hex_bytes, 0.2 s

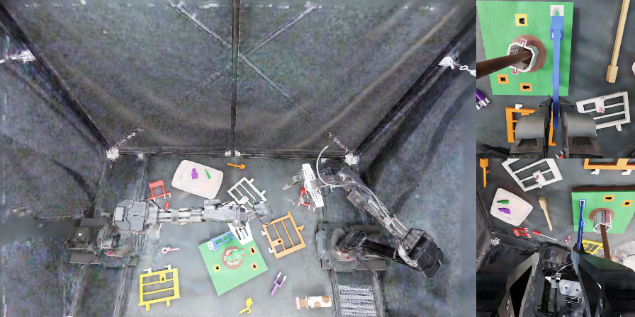R 206 946 324, -60 80 -2, 27 18 -95, 35. L 22 1065 221, 2 100 0, -45 1 89, 7. Camera 1249, 3 90 44, 100 -3 0

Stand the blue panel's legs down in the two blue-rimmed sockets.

800800800800800800723800801831800800800FFF
